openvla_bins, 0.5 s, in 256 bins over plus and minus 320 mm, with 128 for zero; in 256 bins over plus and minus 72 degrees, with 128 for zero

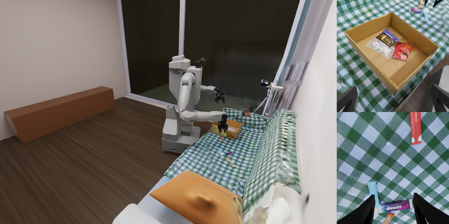R 620 234 1816, 6 90 44, 99 -9 5, 48. L 735 -127 2203, 10 86 -49, -98 0 -21, 89. Base. Camera 1154, 0 -90 -43

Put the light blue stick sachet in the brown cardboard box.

112 166 90 125 111 126 134 128 128 128 128 128 128 252 128 128 128
